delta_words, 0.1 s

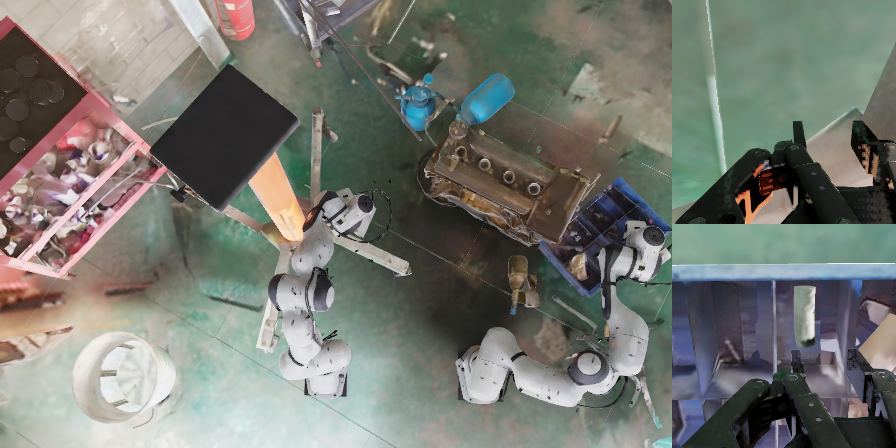R 821 2388 391, 0 100 -1, -78 -1 -63, 37. L -267 2483 576, -45 89 5, -37 -14 -92, 40. Camera 2567, -10 97 22, 99 10 0

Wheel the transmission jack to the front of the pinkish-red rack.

R right 0 tipaway 0 close 1 L down 1 away 2 tipaway 0 open 1
